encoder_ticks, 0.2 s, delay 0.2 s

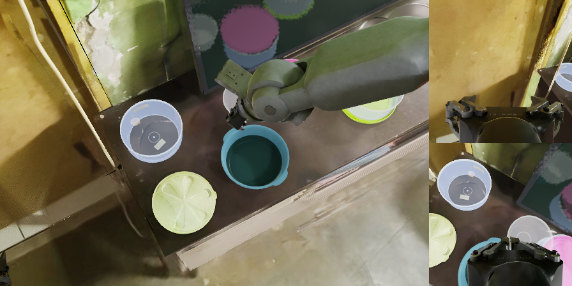R joints 37 49 -108 106 116 -27 32, 503 -207 145, 38 3 -92, 49 -85 18, 4. L joints 116 -43 -60 -125 -50 33 5, 419 346 228, 78 -21 -58, -26 -97 0, 102. Camera 108 32 1093, 34 -17 -92, -44 -90 0
2469,2607,817,3249,3363,1746,2411,4,3366,1560,1367,620,1476,2426,2100,102

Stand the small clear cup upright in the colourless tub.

2525,2537,734,3271,3295,1754,2345,0,3366,1560,1367,620,1476,2426,2100,102
